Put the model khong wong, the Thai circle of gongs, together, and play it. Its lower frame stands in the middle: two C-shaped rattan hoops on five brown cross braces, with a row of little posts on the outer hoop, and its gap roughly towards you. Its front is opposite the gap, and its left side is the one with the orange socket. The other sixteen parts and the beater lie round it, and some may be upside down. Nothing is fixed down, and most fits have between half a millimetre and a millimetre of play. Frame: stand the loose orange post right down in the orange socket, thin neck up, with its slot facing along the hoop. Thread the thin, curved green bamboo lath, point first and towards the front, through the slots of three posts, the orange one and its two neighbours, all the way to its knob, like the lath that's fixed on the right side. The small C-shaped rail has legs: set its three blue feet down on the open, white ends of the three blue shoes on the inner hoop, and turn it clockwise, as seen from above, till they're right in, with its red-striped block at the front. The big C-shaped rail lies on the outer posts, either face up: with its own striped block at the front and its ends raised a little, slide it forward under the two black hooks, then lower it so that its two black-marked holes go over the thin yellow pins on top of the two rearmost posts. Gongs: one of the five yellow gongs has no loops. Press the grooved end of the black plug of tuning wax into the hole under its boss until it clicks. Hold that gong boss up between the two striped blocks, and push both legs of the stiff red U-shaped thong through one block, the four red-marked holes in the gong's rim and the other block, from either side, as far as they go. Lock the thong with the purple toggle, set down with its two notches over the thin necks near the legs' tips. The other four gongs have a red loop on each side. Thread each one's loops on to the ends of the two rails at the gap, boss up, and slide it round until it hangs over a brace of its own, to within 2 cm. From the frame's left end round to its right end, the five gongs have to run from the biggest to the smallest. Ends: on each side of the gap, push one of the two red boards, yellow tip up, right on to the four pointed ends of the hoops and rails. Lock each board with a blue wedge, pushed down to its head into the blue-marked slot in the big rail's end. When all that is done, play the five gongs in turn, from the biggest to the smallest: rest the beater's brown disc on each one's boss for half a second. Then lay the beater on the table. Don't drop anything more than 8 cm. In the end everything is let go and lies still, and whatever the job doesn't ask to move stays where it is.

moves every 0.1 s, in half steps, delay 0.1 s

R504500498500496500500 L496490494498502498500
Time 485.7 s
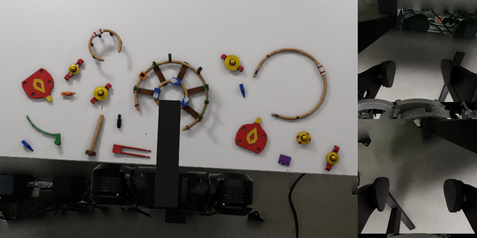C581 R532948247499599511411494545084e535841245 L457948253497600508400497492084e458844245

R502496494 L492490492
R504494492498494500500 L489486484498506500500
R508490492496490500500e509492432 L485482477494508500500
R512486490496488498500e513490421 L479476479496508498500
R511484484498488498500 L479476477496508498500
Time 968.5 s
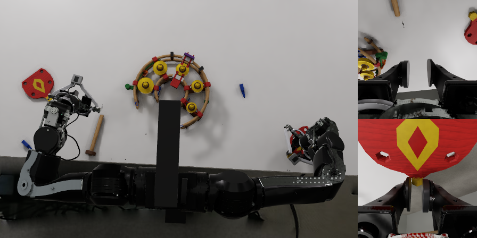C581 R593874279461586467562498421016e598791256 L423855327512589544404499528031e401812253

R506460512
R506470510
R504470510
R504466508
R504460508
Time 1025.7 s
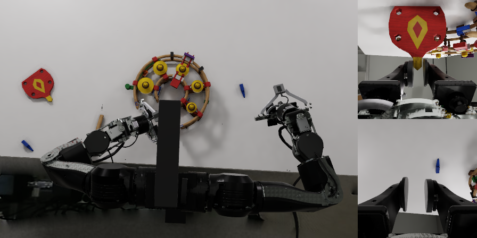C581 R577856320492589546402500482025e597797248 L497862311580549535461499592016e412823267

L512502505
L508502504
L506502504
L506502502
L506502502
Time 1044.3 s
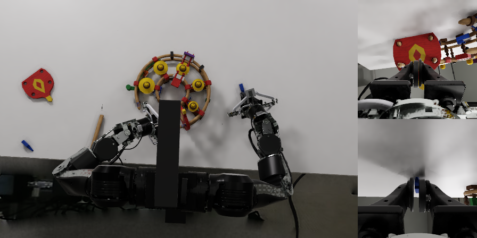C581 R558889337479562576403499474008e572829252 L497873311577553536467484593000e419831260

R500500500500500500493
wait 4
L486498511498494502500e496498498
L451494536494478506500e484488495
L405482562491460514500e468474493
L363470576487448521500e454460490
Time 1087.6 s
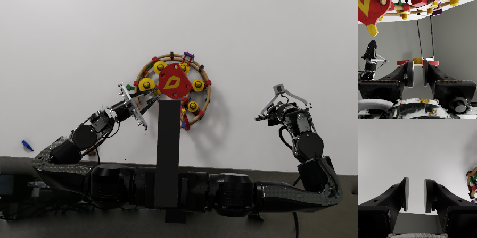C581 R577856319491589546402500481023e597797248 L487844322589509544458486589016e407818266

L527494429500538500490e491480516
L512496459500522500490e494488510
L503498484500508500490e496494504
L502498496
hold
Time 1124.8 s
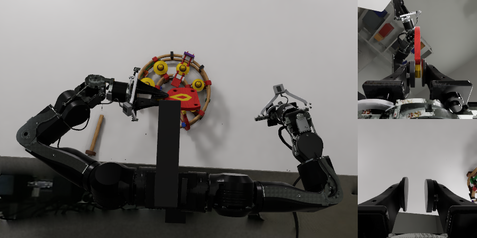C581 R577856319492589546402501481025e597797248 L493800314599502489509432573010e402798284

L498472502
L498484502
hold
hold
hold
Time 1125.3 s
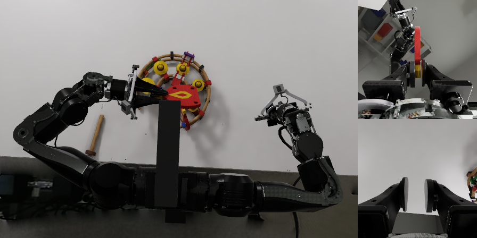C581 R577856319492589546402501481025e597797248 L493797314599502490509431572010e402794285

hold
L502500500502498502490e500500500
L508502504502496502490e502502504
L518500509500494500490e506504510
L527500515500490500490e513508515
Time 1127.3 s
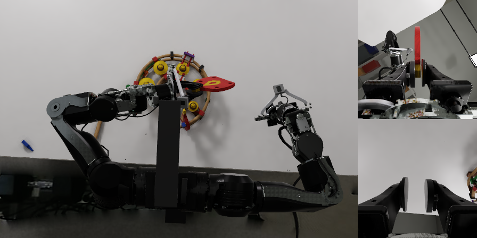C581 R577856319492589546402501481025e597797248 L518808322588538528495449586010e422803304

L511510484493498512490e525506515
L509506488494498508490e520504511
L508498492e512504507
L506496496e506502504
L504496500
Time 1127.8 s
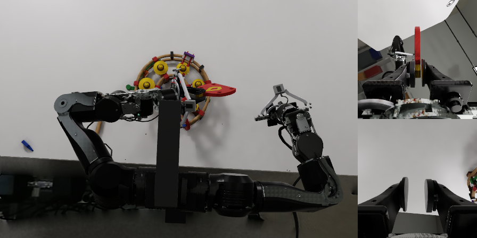C581 R577856319492589546402501481025e597797248 L519811319585546527497453588010e426804306

hold
hold
hold
hold
L494512506496496506490e500500500
L473544517487488519490e494502494
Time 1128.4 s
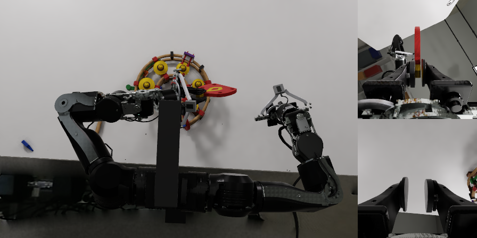C581 R577856319492589546402501481025e597797248 L519811319584547528497453588010e425804306

L445584528473476533490e485506487
L413620530462466548490e479512479
L385644519452460560490e473514473
L368642498449460564490e471514471
L361628476449464562490e471512471
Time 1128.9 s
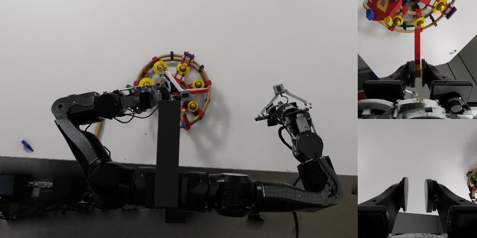C581 R577856319492589546402501481025e597797248 L498837323549584525487479597010e422806302

L370602461452472554490e473510471
L392576460460478544490e477506477
L431544471473486529490e485504485
L467520485487494513490e494502492
L490508494
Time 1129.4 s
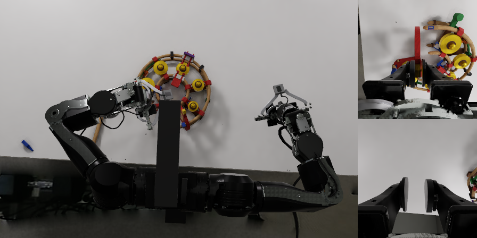C581 R577856319492589546402501481025e597797248 L478853317518598504475500597010e418807298

L494504498
L496504498
L496504498
L496504500
hold
hold
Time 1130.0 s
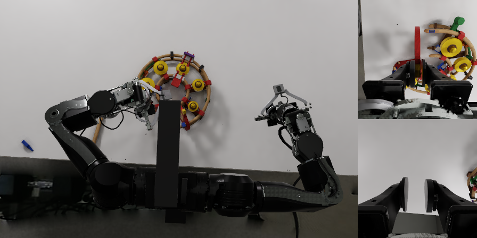C581 R577856319492589546402501481025e597797248 L477853317517598504475501597010e418808297

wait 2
L502526504502498500490e504516492
L502576506e511544476
L498596496e513554467
L501562484e509536480
L506520490
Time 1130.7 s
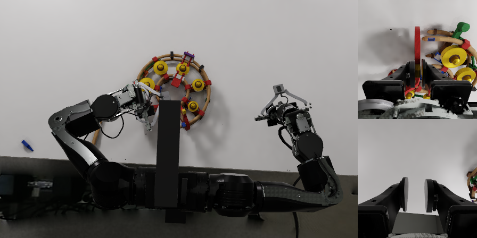C581 R577856319492589546402501481025e597797248 L476867316516599504473501596010e419813294

L506500502
L506498504
L504496504
L504496504
L504498502
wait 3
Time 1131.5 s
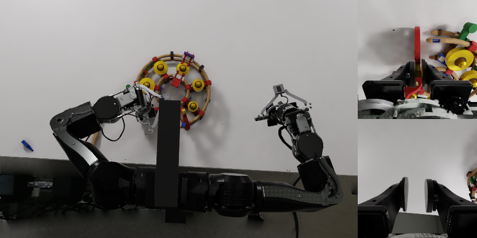C581 R577856319492589546402501481025e597797248 L477867316517599504473501596010e419815293

hold
L498500502
L498502504
L498502506
L500502506
L500502506
L500502506
L500502506502500500490
L500502506
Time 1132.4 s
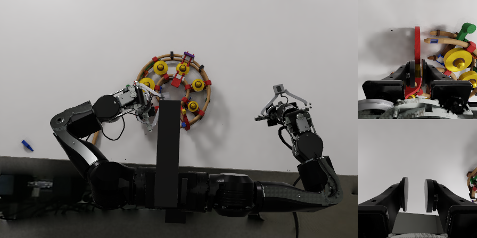C581 R577856319492589546402501481025e597797248 L476867318516599504473500596010e419815294

L500504506
L500504506
L500504504
L500502504
hold
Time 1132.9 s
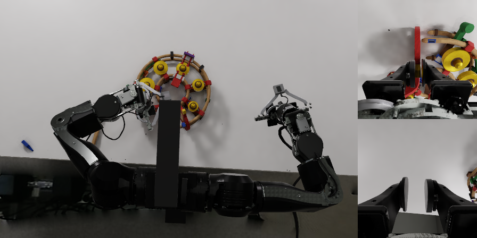C581 R577856319492589546402501481025e597797248 L476868319517599505473500596010e420815294

hold
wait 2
L500500504
L498500508
L497500512
L497500514
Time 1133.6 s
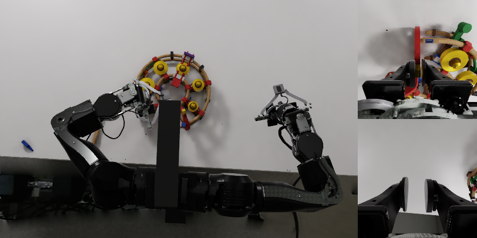C581 R577856319492589546402501481025e597797248 L476868320516599505474499596010e420815294

L499500512
L499500512
L497500514
L495500516
L495498520
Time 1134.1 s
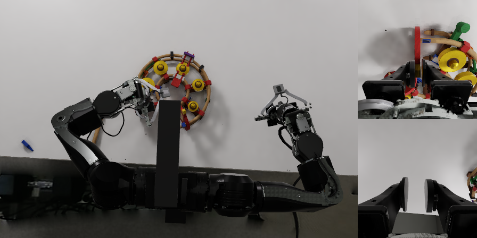C581 R577856319492589546402501481025e597797248 L476868321517598502474502597010e420814295

L493498522
L493498524506500500490
L493498526508498500490
L491498528508496502490
L491498530510496502490
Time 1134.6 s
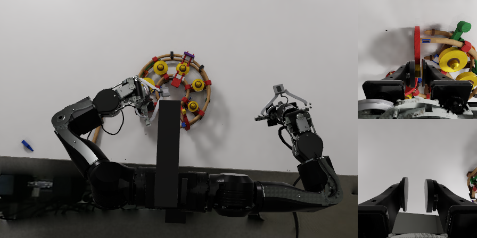C581 R577856319492589546402501481025e597797248 L476868321518598500476505597010e421814295

L491498532510496502490
L491498530510496502490
L491498530510496504490
L491498530510496504490
L496500508
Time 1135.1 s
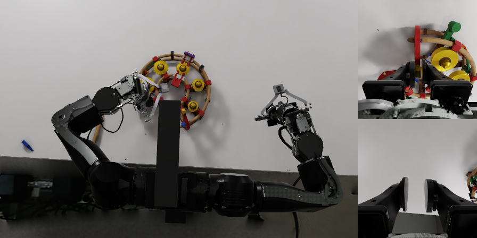C581 R577856319492589546402501481025e597797248 L475868326518598504475500597010e421813296

L496500508
L494500510
L495500512
L495500512
L495500514
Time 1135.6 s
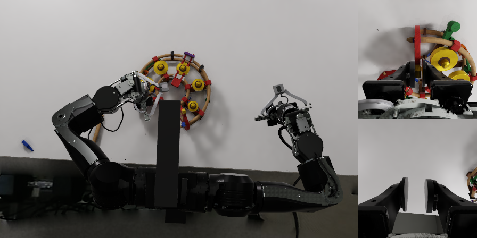C581 R577856319492589546402501481025e597797248 L475868326518598503476502597010e421813296

L495500514
L495500514
L495500514
L495500514
L495500514
L495500512
L495500514
L495500512
L495500512
L495500512
L495500512
L495500514
L495500512
L495500512
L495500512504496502516
L495500514504496502516
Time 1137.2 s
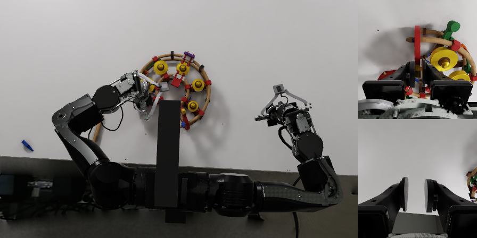C581 R577856319492589546402501481025e597797248 L475868326518598503476501597012e421813296

L494500510502496502513
hold
hold
hold
hold
L500490496
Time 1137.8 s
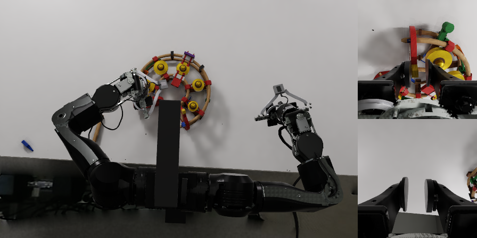C581 R577856319492589546402501481025e597797248 L474868328517598505474500597024e421813297

L500478496
L500468496500502500500
L498466498
L494466498
L494466498
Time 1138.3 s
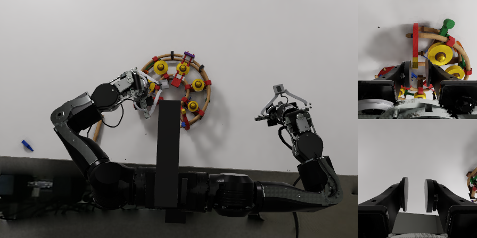C581 R577856319492589546402501481025e597797248 L475862327517598503475501597024e420811298

L494466498500502500500
L496472500
L494472502500500500475
L496470500500500500475e488470510
L496468500502500500487e488466510
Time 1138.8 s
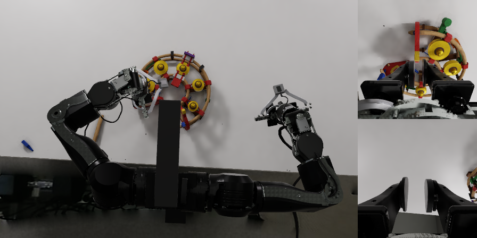C581 R577856319492589546402501481025e597797248 L475855326519598502475502597000e419807299

L492468500
L494468500
L494468498
L496468498
L496472500
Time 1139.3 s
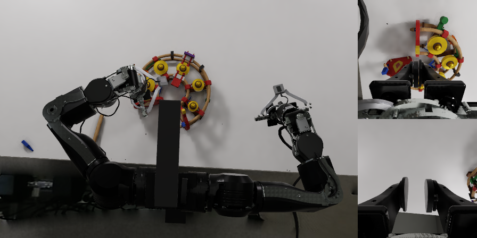C581 R577856319492589546402501481025e597797248 L474848326518598503475502597000e418802301

L496484502e494480506
L496494502e496484504
L494500500
L496500498
L496502498
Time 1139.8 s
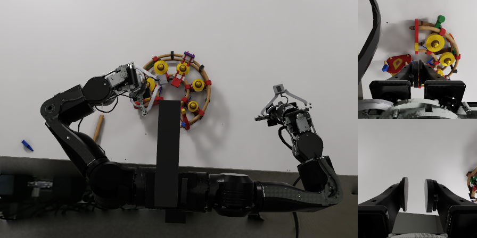C581 R577856319492589546402501481025e597797248 L474845326518598504475501597000e417799302

L496502498
hold
hold
Le500500500
L496506502502502502500e500502500
L492514504504502504500e500508496
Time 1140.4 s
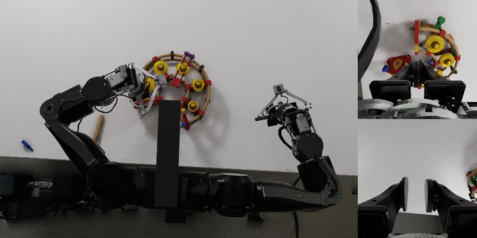C581 R577856319492589546402501481025e597797248 L474846326518598504475501597000e417800301

L488522506508502508500e500514494
L486530507510502508500e500518490
L484534507512504509500e499522488
L480540507512506511500e497524484
L478542507515506513500e497528482
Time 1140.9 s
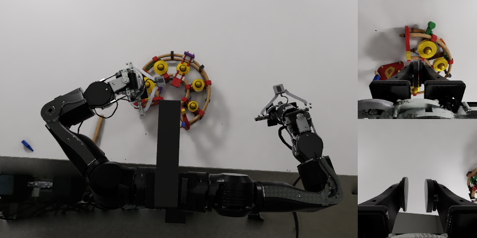C581 R577856319492589546402501481025e597797248 L470852330510598515478487597000e416803299

L476544505517506513500e497530478
L474546503519508513500e495532474
L474546501519510515500e495532472
L472544499519512517500e497532470
L476542497519514517500e497532470
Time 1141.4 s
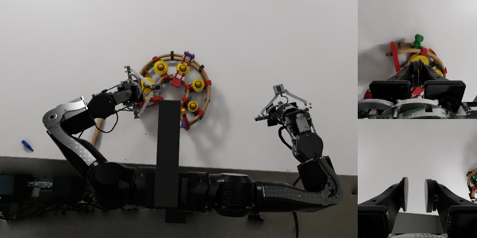C581 R577856319492589546402501481025e597797248 L463861333499594534488466593000e416810294

L476540493519514517500e497532466
L478536491521514519500e496532464
L479534487519516519500e496530462
L483530485519518519500e496528462
L485526483519518517500e494526460
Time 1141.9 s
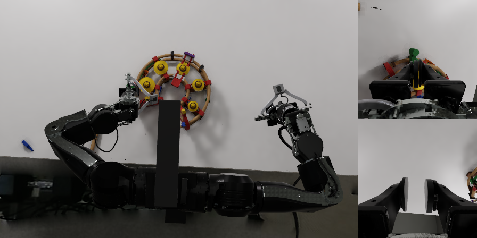C581 R577856319492589546402501481025e597797248 L458868334490584554507447584000e415816286

L487524479517518517500e494524460
L491522476515518517500e496522460
L493516476515520517500e496520460
L497514474515520517500e496518460
L497512474515518515500e496516462
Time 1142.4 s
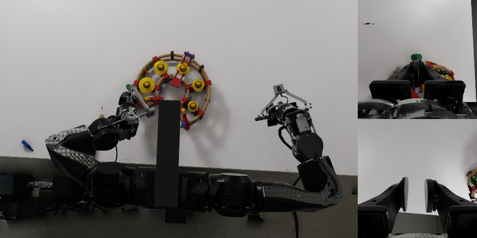C581 R577856319492589546402501481025e597797248 L456870331488571569530436571000e414821278

L501508474513516513500e497514466
L501506474511516514500e497510468
L503504476510516512500e497510470
L503504476508514512500e497508472
L503504478506510510500e499506478
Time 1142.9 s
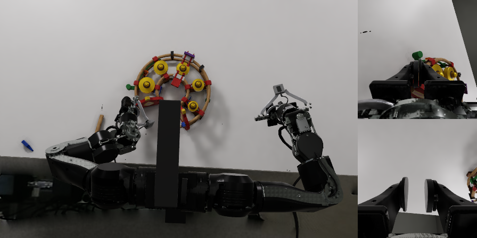C581 R577856319492589546402501481025e597797248 L457870327492561579546432557000e413824271

L503502482504508506500e499504482
L503502486502506504500e499504486
L500504490502504504500e500502490
L498502496e500502494
L498502498
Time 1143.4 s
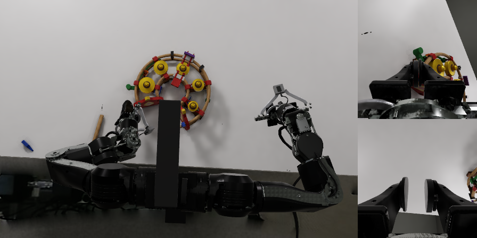C581 R577856319492589546402501481025e597797248 L457870325494558581551432552000e413824268

hold
hold
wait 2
L504496498502502502500e502502498
L514488493508506504500e504504494
L529478487516514503500e505510488
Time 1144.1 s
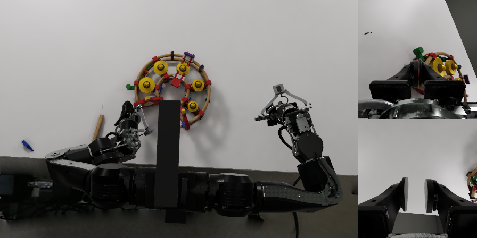C581 R577856319492589546402501481025e597797248 L457869324493555583553432550000e413825267

L545466476524520503500e507512482
L559460464528522503500e511516478
L562452457530522501500e513518475
L562448455528522497500e513516475
L554450458526518495500e511514478
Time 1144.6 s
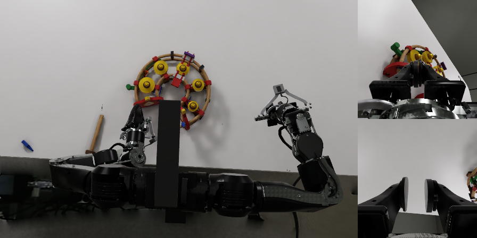C581 R577856319492589546402501481025e597797248 L469857318508531595562424519000e415827263

L541458464520512495500e509512482
L527474473512508496500e507508488
L513488485504504496500e504504494
L506498494
L504498498
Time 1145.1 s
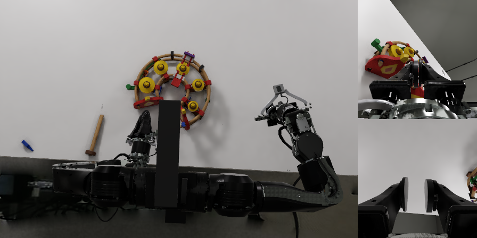C581 R577856319492589546402501481025e597797248 L475851313515521597562422508000e416829260

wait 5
L502518506496500500500e506506500
L505558522484498501500e516514499
L506604538470496499500e530522497
L500624548462490494500e538528496
L494614542464488492500e536526496
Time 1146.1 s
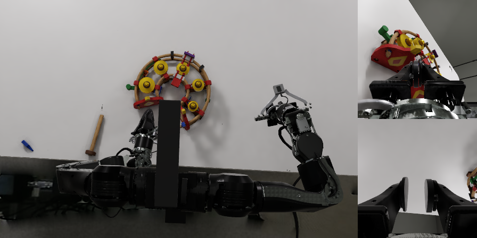C581 R577856319492589546402501481025e597797248 L476868318515539591559423523000e420832259

L491576528476490493500e526518499
L495532514490494496500e512508499
L496508506
L498502502
L496502502
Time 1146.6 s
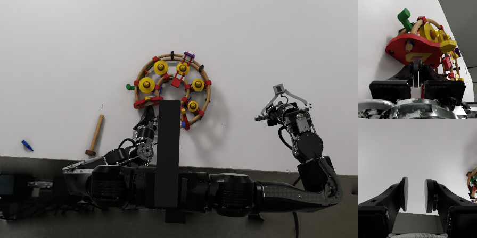C581 R577856319492589546402501481025e597797248 L476877322512548587555424534000e424834259

L496502502
L496502502
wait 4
L500508500
L502516500
L504518500
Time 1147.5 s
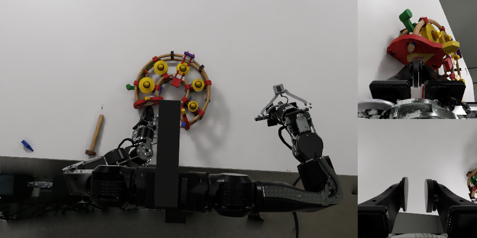C581 R577856319492589546402501481025e597797248 L475879322511548587555424535000e424835259

L506516500
L502510504
L500506508
L500504508
L500500510
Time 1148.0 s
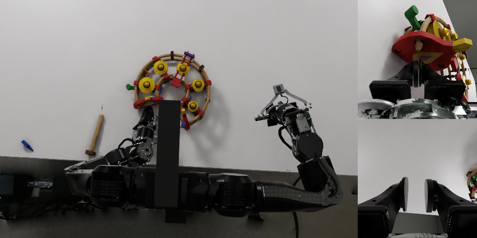C581 R577856319492589546402501481025e597797248 L475882322511548587555424535000e425835259

L502498510
L501496512
L501496512
L498496510
L498496510
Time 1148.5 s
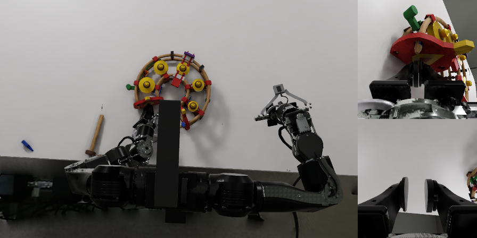C581 R577856319492589546402501481025e597797248 L475882324512549587555424535000e425835260

L497496512
L497496512
L497496512
L496498510
L496496508
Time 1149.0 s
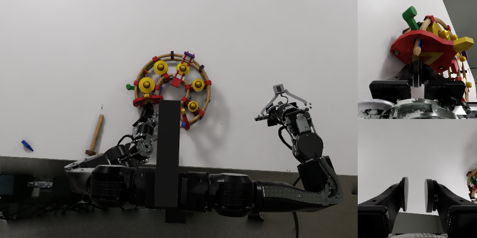C581 R577856319492589546402501481025e597797248 L475882325512549587555424535000e425835261

L496496508
L498496510
L498496510
L496496510
L496496510
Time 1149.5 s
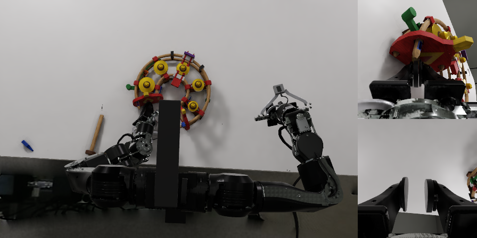C581 R577856319492589546402501481025e597797248 L475882326512549587555424535000e425835261

L497496512
L497496512
L496496510
L496496508
L496494508
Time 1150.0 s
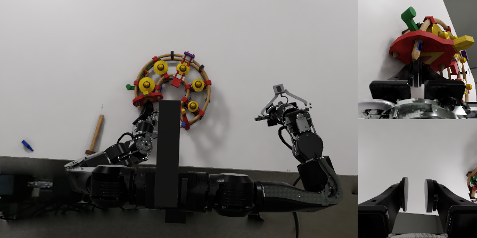C581 R577856319492589546402501481025e597797248 L475882327513549586555424535000e425835262

L496494508
L496496508
L498496508
L498496508
L496496506
L496496506
L496496506
L498496506
L496496506
L496496506
L498496506
L498496506
L496484500
L496474496
L496466492
L497468486
L497472482
L499474478
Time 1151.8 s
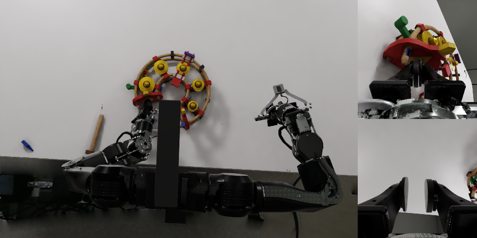C581 R577856319492589546402501481025e597797248 L474875327512547588555423533000e423834262

L501486478
L503486480
L501482482
L503476484
L501476484
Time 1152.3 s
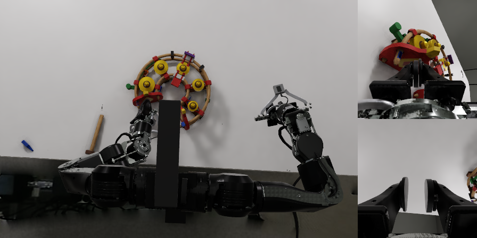C581 R577856319492589546402501481025e597797248 L474869326511546588555424533000e421832261

L503476482
L503474482
L503486484e490492508
L503486486498500500532e491492512
L506480490498502500532
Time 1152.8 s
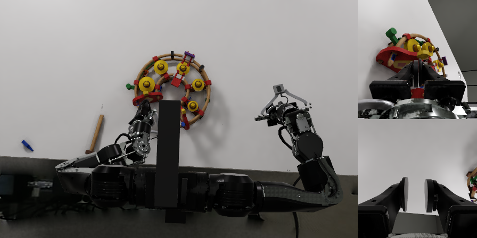C581 R577856319492589546402501481025e597797248 L473863324510547588555424534008e419831261

L508472492498504498523
L506472490496504498505
L504472490
L504470492
L504482492e493490518
